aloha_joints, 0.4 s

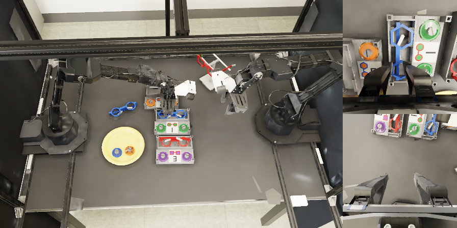R joints 7 -27 32 0 67 0, -31 -192 228, -5 35 -94, 99 10 -1, 51. L joints 9 23 4 -2 56 12, 71 6 62, -2 -14 -99, -100 3 1, 19. Camera -628 38 1175, 52 -3 -86, -5 -100 0
[0.152, 0.398, 0.066, -0.036, 0.974, 0.217, 0.30, 0.117, -0.472, 0.550, 0.004, 1.170, 0.006, 0.80]

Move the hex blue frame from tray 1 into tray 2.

[0.154, 0.405, 0.043, -0.047, 0.963, 0.240, 0.31, 0.117, -0.472, 0.550, 0.004, 1.170, 0.006, 0.81]
